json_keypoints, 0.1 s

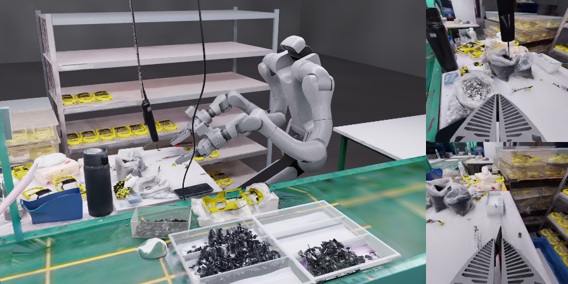R 502 -314 65, 82 -5 -57, -6 -100 0, 11. L 577 49 109, 76 -36 -54, -42 -91 2, 1. Camera 1021 1680 814, -33 -88 -34, -94 35 0
{"right": {"points": [404.4, -308.4, 134.3, 503.4, -298.7, 65.3, 501.6, -329.5, 65.3]}, "left": {"points": [485.7, 91.9, 174.0, 572.5, 39.1, 109.2, 581.3, 58.1, 108.8]}}

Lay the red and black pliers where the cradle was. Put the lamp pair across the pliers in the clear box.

{"right": {"points": [411.6, -281.4, 135.1, 509.0, -264.0, 66.2, 510.4, -288.1, 66.2]}, "left": {"points": [462.8, 159.2, 174.8, 548.4, 104.0, 110.7, 557.6, 121.8, 110.7]}}
